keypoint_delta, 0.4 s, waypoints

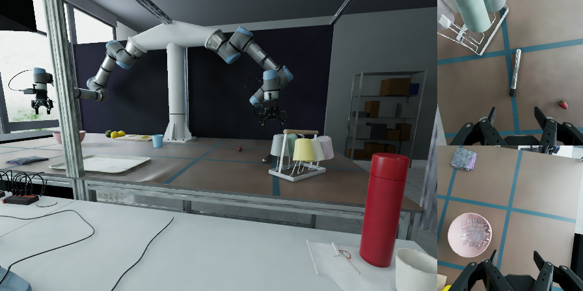R -1284 58 1556, 1 100 -8, -100 2 8, 87. L 310 126 1197, 10 99 3, -93 8 37, 88. Camera 282, 0 18 98, 100 0 0

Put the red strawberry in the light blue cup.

L356583627481496488483507490
